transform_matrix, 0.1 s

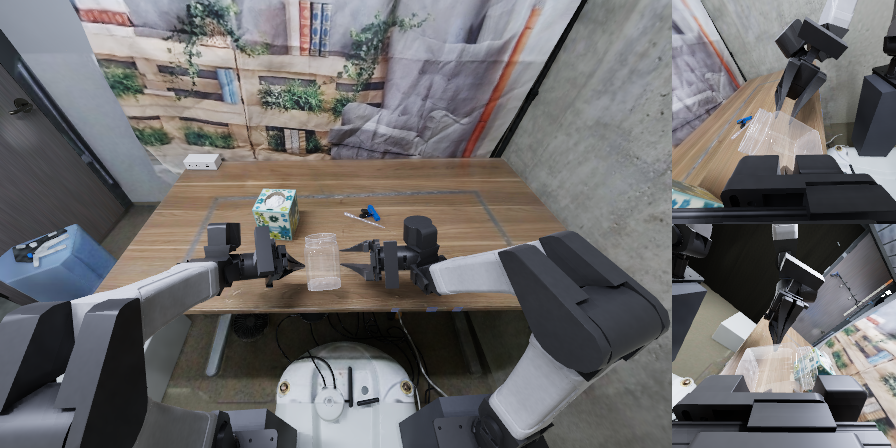R 358 -1 114, 12 98 -14, 73 1 68, 32. L 340 113 107, 28 -91 -32, -93 -18 -32, 0. Camera -16 33 627, 69 -2 -72, -5 -100 -1
right matrix: -0.670 0.732 0.122 0.358 0.186 0.006 0.983 -0.001 0.718 0.681 -0.140 0.114; gripper: 0.032
left matrix: -0.237 -0.930 0.281 0.340 -0.387 -0.175 -0.905 0.113 0.891 -0.324 -0.318 0.107; gripper: 0.000

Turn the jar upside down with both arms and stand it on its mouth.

right matrix: -0.470 0.879 0.074 0.355 0.170 0.008 0.985 0.019 0.866 0.476 -0.153 0.101; gripper: 0.031
left matrix: 0.030 -0.967 0.252 0.334 -0.318 -0.249 -0.915 0.121 0.948 -0.052 -0.315 0.097
